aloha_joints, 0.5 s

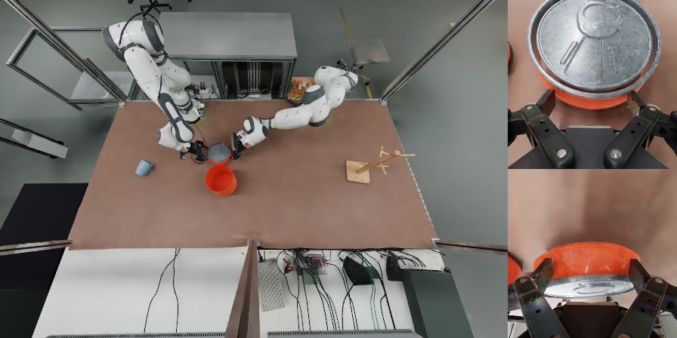R joints 15 9 0 -149 63 144 40, 376 -331 68, -11 53 -84, -99 -17 2, 84. L joints -21 72 -60 -95 -51 203 107, 359 -178 41, 12 -74 -66, -98 -17 2, 84. Camera 856 24 1067, -34 -1 -94, 0 100 -1
[-0.373, 1.259, -1.043, -1.657, -0.886, 3.551, 1.866, 1.00, 0.256, 0.154, 0.008, -2.593, 1.104, 2.506, 0.703, 1.00]

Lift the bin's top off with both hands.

[-0.357, 1.307, -1.051, -1.674, -0.741, 3.586, 1.781, 1.00, 0.245, 0.289, 0.027, -2.514, 1.219, 2.505, 0.562, 1.00]
